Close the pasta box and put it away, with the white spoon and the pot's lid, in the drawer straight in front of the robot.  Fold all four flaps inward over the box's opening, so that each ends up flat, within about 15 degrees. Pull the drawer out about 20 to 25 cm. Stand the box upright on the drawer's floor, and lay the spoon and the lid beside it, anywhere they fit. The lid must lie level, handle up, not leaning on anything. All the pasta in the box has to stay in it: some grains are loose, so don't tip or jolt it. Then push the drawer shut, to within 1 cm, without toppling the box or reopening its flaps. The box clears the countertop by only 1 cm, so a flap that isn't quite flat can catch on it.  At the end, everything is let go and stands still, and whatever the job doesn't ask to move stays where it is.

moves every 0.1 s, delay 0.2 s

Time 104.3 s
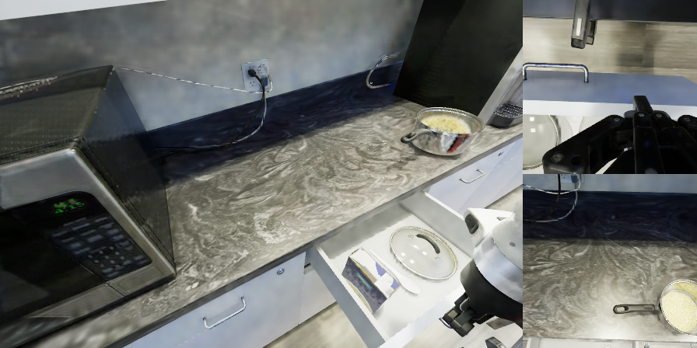C542 R573617273503600495411500453000e634464235

R492537494500503499500
R490544505
R490543511
R489534514501501499500
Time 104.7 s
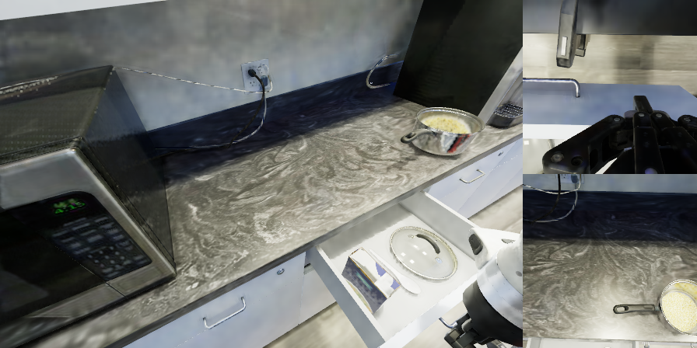C542 R572624269501600495410499456000e627465238

R487524516503500500500
R487515517503500500500
R488509518503500500500
R489506519503500500500
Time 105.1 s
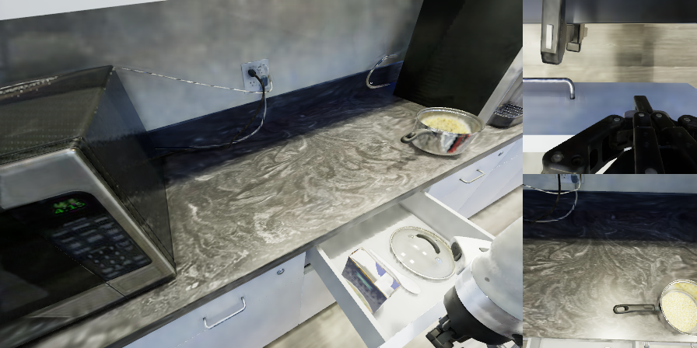C542 R570631272501600497410499457000e617468244

R488505521504500501500
R483505530506500502500
R479506538507501503500
R475507547509501503500
